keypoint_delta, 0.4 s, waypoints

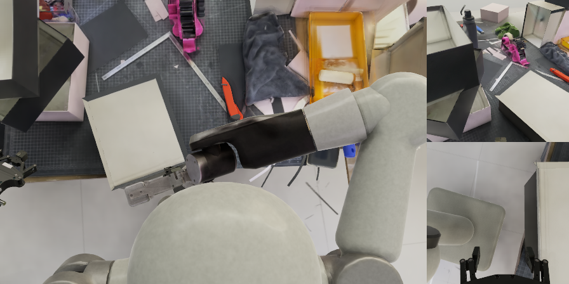R -102 931 51, -39 91 -14, -34 0 94, 69. L -419 802 116, 33 58 75, 92 -2 -39, 0. Camera 1062, 0 98 18, 100 0 0

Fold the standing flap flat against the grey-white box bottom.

R497504512498500500498500500 L501501500499500499499500499
